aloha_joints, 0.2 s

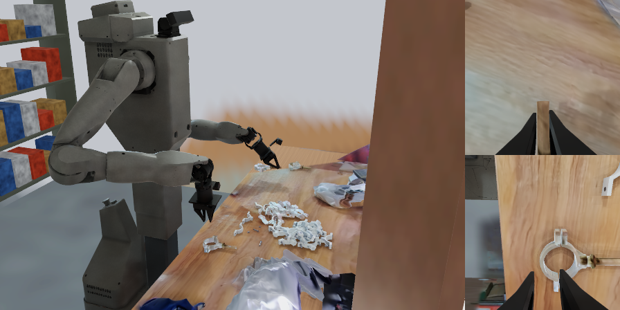R joints 4 -62 23 118 22 -32 74, 377 -298 97, 1 16 -99, 100 2 1, 22. L joints -21 23 1 -116 57 40 -40, 468 349 75, 66 15 -74, 35 -93 13, 12. Camera 971 -1650 883, -32 88 -34, 94 34 0
[-0.364, 0.409, 0.016, -2.018, 0.998, 0.696, -0.702, 0.13, 0.071, -1.078, 0.400, 2.054, 0.390, -0.554, 1.292, 0.24]

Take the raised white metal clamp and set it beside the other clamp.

[-0.342, 0.366, -0.004, -2.059, 1.059, 0.717, -0.719, 0.00, 0.057, -1.024, 0.391, 2.070, 0.347, -0.546, 1.301, 0.30]
